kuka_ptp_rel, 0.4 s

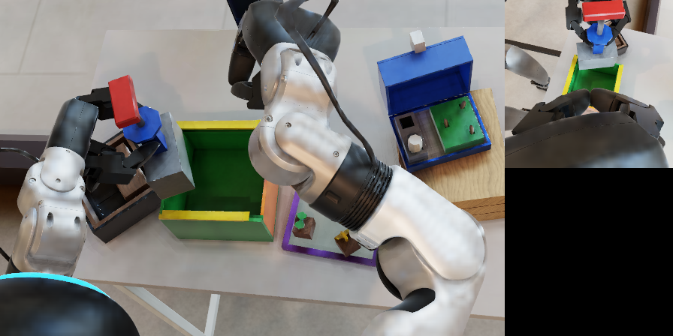R joints -73 -31 42 -3 -8 71 37, 358 -5 250, -16 63 -76, 97 24 -1, 0, tips -18 87 123, -17 91 119, -51 43 53. L joints -29 23 -12 -22 22 76 -15, 344 119 170, 30 -76 -57, 93 36 1, 19, tips 19 69 125, 15 90 124, 47 33 51. Camera 1 -199 854, 40 25 -88, 12 -97 -23

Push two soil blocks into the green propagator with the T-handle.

L: PTP_REL {A1 -4.60, A2 -6.82, A3 -6.42, A4 6.06, A5 0.05, A6 -2.66, A7 2.54}
L: GRIP(0.0)
